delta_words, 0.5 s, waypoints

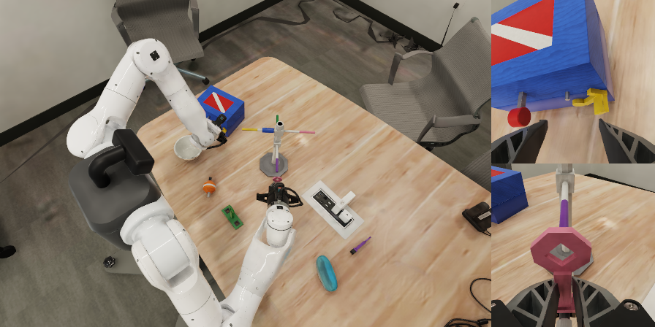R 112 989 492, 6 50 86, 100 0 -7, 12. L -135 1034 795, 7 74 67, 74 41 -53, 44. Camera 1146, 0 86 51, 100 0 0

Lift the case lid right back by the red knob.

R right 0 tipaway 0 close 12 L left 68 up 35 away 38 tipnear 19 ccw 3 tipright 17 open 1
